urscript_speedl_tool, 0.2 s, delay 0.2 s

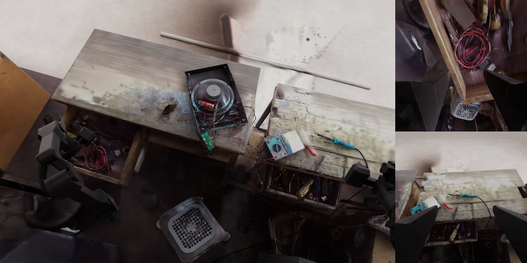R 535 762 211, 24 62 75, 95 1 -32, 86. L -484 1025 349, -1 100 2, 56 -1 83, 53. Camera 1062, 0 91 41, 100 0 0

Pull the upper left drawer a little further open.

speedl(in_tool([0.000, 0.000, 0.000, 0.00, 0.00, 0.00]), a=5) # right
rq_move(0) # right
speedl(in_tool([0.019, -0.089, 0.097, 0.02, -0.01, -0.38]), a=5) # left
rq_move(91) # left
